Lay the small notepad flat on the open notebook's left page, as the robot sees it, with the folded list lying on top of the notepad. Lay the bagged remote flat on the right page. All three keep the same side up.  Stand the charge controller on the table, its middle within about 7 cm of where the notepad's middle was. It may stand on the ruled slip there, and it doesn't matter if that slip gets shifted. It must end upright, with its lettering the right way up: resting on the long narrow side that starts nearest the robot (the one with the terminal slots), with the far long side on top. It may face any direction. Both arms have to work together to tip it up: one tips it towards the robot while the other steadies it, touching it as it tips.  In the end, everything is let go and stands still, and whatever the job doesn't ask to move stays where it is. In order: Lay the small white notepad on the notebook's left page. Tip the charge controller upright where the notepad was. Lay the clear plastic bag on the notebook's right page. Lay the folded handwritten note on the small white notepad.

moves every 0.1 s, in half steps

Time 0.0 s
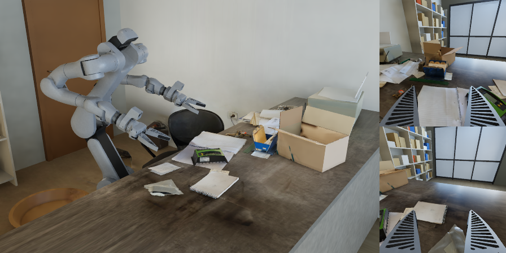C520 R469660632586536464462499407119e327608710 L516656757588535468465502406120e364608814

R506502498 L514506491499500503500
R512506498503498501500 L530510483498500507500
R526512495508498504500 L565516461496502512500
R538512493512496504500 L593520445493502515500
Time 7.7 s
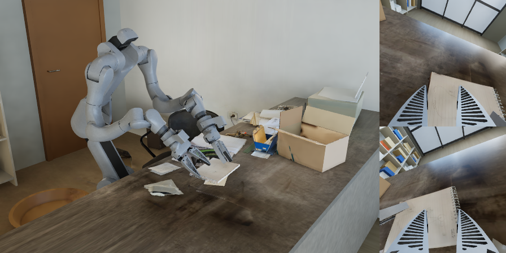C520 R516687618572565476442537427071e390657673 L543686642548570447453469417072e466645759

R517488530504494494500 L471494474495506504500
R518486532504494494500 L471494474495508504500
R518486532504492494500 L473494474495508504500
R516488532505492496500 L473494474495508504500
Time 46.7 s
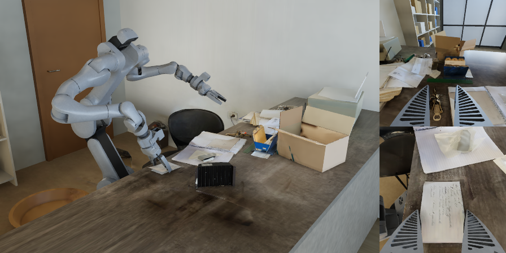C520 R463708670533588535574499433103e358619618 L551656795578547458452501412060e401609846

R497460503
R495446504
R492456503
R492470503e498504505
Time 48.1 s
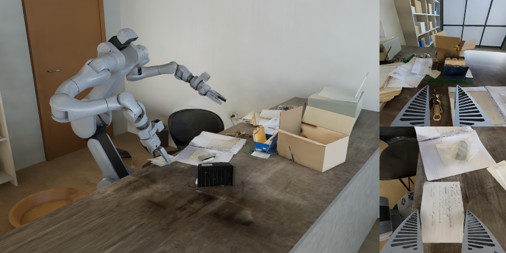C520 R462698671532588535574500433103e360620618 L551656795578547458452501412060e401609846

R527500526500498500500
R565490551499494498500
R594486565499492496500
R628476576497490492500e678574509
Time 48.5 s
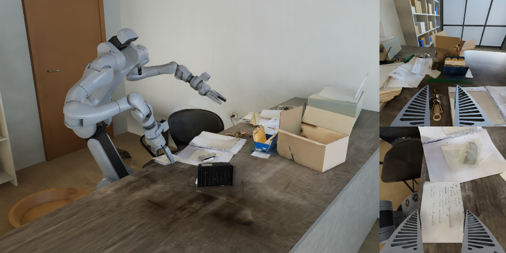C520 R468701682528588538576503436103e376627617 L551656795578547458452501412060e401609846

R646470589498488490500e705548508
R653468597498486490500e720508502
R657468596497486491500e719486511
R658468593494488489500e707478530
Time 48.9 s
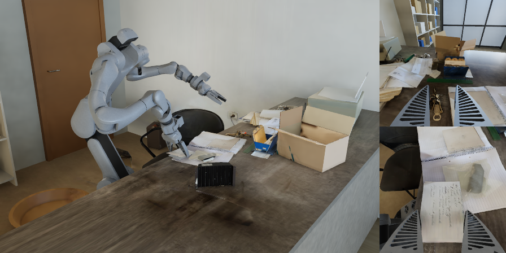C520 R487701701525588540581504442103e408632621 L551656795578547458452501412060e401609846

R655466592496488489500e681478553
R639468594499490492500
R619478599500490496500
R608484603501488497500e619458569
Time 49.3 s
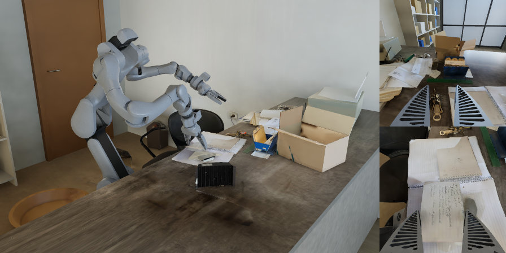C520 R511699719524588540585501448103e437629633 L551656795578547458452501412060e401609846

R610482602501488497500e611444570
R615478598500490496500
R613480599500490496500
R607486601501488497500
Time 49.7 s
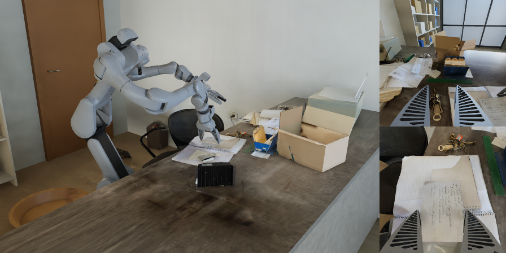C520 R531698737521588542589501454103e455619650 L551656795578547458452501412060e401609846

R607488601501488497500
R589502585500492496500
R568518569500494496500
R539528543
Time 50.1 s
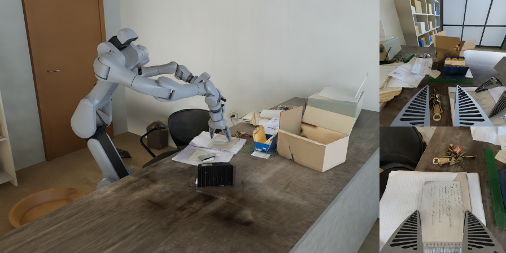C520 R546702752520588543591500459103e463613671 L551656795578547458452501412060e401609846

R525524527
R513516512
R503512508
R499506503500500500517
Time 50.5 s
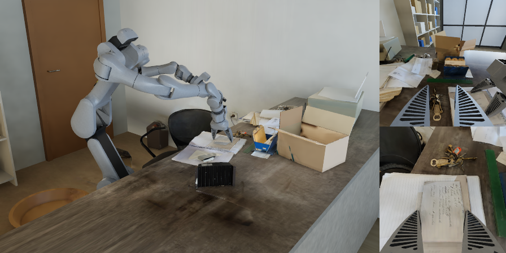C520 R548704754520588544591500459106e462612677 L551656795578547458452501412060e401609846

R498504501500500500517
R500502500500500500511
hold
hold
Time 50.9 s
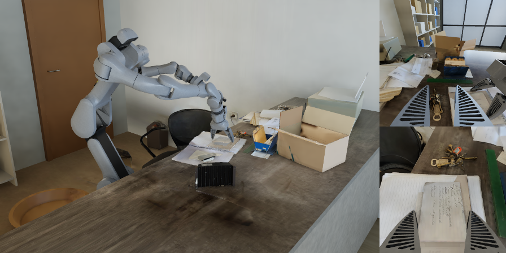C520 R548704754520588544591500459118e462612677 L551656795578547458452501412060e401609846

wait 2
R499490496
R497480492
R493454481
R490432474
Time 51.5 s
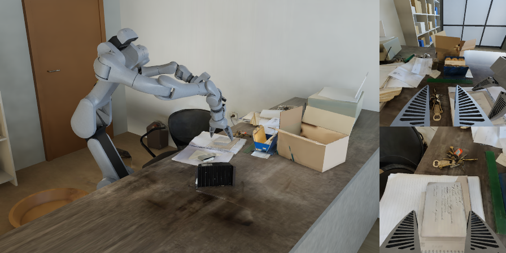C520 R546699753520588544591500459118e463612671 L551656795578547458452501412060e401609846

R470424464505500496500
R447426460509500495500
R423440454511502496500
R409452455513502495500
